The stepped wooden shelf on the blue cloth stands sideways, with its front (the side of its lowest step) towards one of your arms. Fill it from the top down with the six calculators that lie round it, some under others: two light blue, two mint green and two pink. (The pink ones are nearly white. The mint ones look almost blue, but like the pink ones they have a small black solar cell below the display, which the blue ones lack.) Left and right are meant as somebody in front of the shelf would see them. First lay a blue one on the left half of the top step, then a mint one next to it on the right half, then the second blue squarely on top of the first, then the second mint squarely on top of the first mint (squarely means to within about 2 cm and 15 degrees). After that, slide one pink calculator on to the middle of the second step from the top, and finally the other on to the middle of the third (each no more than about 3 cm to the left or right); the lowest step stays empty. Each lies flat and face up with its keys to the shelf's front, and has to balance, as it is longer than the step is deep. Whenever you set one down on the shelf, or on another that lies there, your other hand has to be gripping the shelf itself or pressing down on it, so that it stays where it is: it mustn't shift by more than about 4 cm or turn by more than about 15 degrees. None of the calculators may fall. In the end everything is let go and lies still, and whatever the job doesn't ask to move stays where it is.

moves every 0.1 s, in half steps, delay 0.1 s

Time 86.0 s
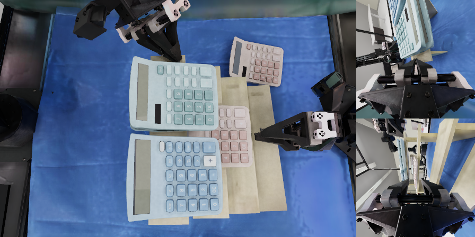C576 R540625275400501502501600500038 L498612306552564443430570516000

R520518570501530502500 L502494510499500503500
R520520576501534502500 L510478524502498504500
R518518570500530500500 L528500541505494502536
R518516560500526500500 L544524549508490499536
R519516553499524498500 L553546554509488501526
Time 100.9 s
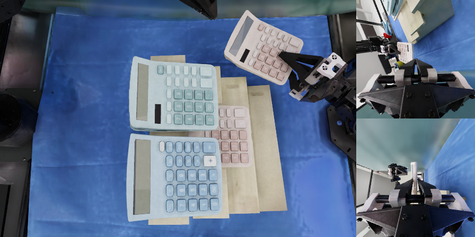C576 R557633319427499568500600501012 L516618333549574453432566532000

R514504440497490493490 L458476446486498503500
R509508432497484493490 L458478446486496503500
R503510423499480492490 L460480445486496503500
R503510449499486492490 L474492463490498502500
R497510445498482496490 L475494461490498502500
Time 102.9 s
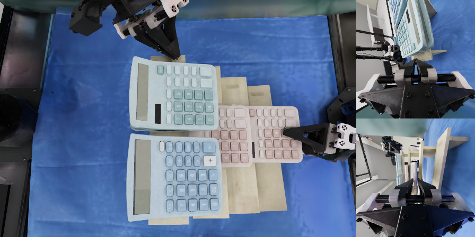C576 R556638277404500528500600501012 L498610307551565444431570517000

R497502482497496503490 L501528493495500504500
R498502486 L500524496495498504500
R499500492 L500522496495500504500
R500500496 L499520498495500504500
L499518498495500504500
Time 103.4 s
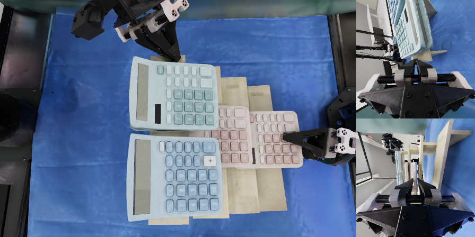C576 R556638275403498526499600501012 L498611306551565444431570517000

R500500496 L499518498
L499516498
L501516497
L500514500
L500512500
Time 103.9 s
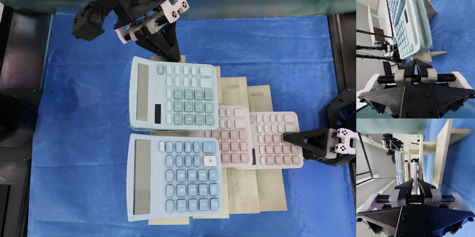C576 R556638274403498525498600500012 L498612306551564443431570516000

L498514501
L500512500
L499510503
R480502499499500503490 L499512503
R465504504 L498512501
R458504509 L498510501
R464506506499502503490 L498510501
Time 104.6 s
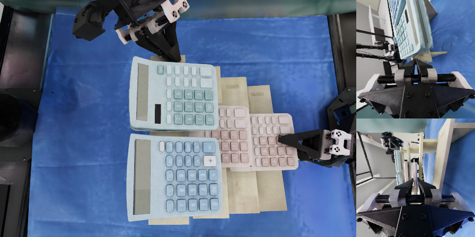C576 R552639274403498525497600499012 L498612306551563442431570515000

R473504503 L498510501
R478504500 L499512503
R481504501 L499510503
R482502503 L498512501
R482502503 L498512501
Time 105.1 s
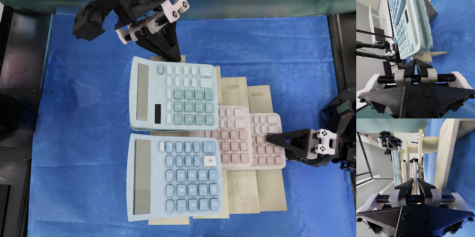C576 R547640274403497525496600499012 L498612306551563442431570515000

R482502503 L498510501
R486502502 L498510501
R490500502 L498510501
R494498502 L499510503
R496498502 L498510501
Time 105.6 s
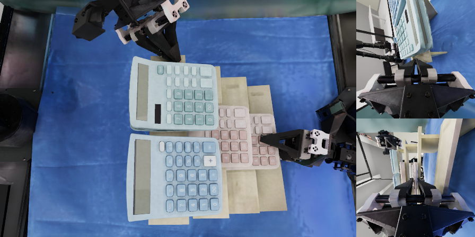C576 R544640274403497525496600498012 L498612306551563442431570515000

L498512501
R500498504 L498512501
L498512501
L498512501
L498512501
L498510501
L498510501
R500500500498500501525 L498510501
R502500499500500500525 L499510503
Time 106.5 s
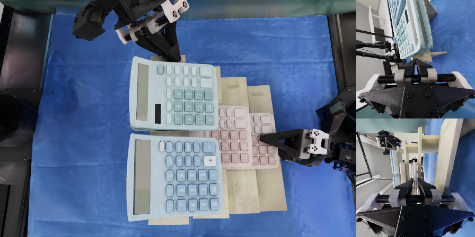C576 R544640274403497525496600499015 L498612306551563442431570515000

R502500499498500501519 L498510501
L498512501
L501510502
L498512501
R524502501 L498510501
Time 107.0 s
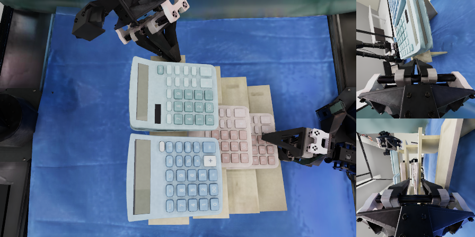C576 R544640274403496526496600498036 L498612306551563442431570515000

R546502501 L498512501
R565502499 L498510501
R571502505 L498512501
R556478509 L499488509
R539454510 L499468518
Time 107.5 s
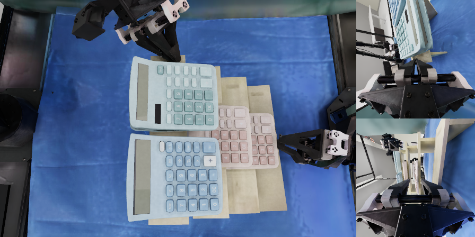C576 R554639273403496525495600496036 L498612306551563442430570515000

R521464515 L489456526501500502536
R512488513 L486454534501498497536
R506502508505500496500 L485460537503496497526
R502504506505498496500 L486460529503498497507
R502504506506498498500 L488462522
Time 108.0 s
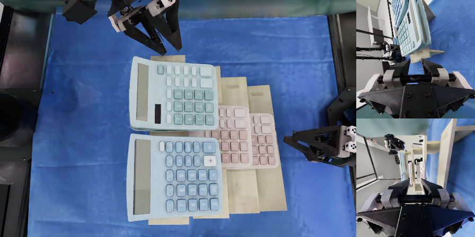C576 R558634274404496526495600496036 L495607310549564441428568515035

R502506506506500498500 L491466519
R502504506 L492468518505498496500
R502502504 L492466518504498494500
L492466516504498494500
L491466519505496496500
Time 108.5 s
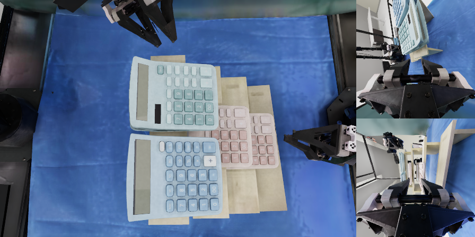C576 R558634275403496526496600498036 L493605312548564440428568515035

L495468513504498494500
L498470510504498494500
L499474507504498494500
L500474506504498494500
L500474504504498494500
